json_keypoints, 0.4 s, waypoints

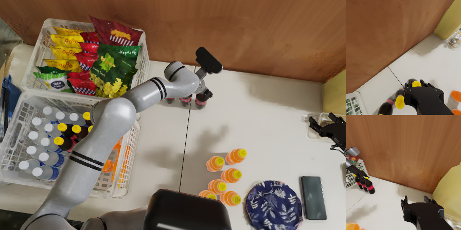R 430 -427 265, 77 29 -57, 37 -93 3, 64. L 510 -37 173, 34 -28 -90, -64 -77 0, 39. Camera 127 21 1008, 30 5 -95, 18 -98 0
{"right": {"points": [337.7, -461.2, 332.4, 414.9, -387.5, 263.3, 445.9, -465.7, 265.8]}, "left": {"points": [469.1, -3.1, 280.4, 491.3, -59.5, 172.8, 528.7, -14.1, 172.7]}}

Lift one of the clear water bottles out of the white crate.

{"left": {"points": [412.5, 56.4, 400.7, 432.4, 3.6, 290.2, 469.2, 54.3, 290.4]}}
